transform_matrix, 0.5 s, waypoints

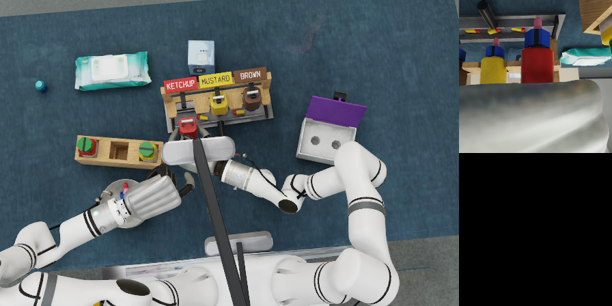R 398 91 162, 81 4 -59, -3 100 3, 44, tips -19 92 124, -34 134 145, -32 81 87, -42 81 67, -56 83 54. L 256 132 316, 47 -33 -82, -3 -93 36, 54, tips -2 88 128, 12 138 147, 18 80 84, 35 78 77, 50 82 63. Camera 63 27 1569, 18 -2 -98, -11 -99 0
right matrix: -0.590 -0.027 0.807 0.398 0.005 0.999 0.037 0.091 -0.807 0.026 -0.589 0.162; gripper: 0.044; thumb: -0.019 0.092 0.124; index: -0.034 0.134 0.145; middle: -0.032 0.081 0.087; ring: -0.042 0.081 0.067; little: -0.056 0.083 0.054
left matrix: 0.883 -0.027 0.468 0.256 0.148 -0.931 -0.332 0.132 0.445 0.363 -0.819 0.316; gripper: 0.054; thumb: -0.002 0.088 0.128; index: 0.012 0.138 0.147; middle: 0.018 0.080 0.084; ring: 0.035 0.078 0.077; little: 0.050 0.082 0.063

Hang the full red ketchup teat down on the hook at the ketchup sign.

right matrix: -0.453 -0.028 0.891 0.406 -0.011 1.000 0.025 0.094 -0.891 0.002 -0.453 0.160; gripper: 0.000; index: -0.034 0.133 0.145
left matrix: 0.883 -0.026 0.468 0.256 0.148 -0.932 -0.332 0.132 0.445 0.362 -0.819 0.316; gripper: 0.060; thumb: -0.002 0.088 0.127
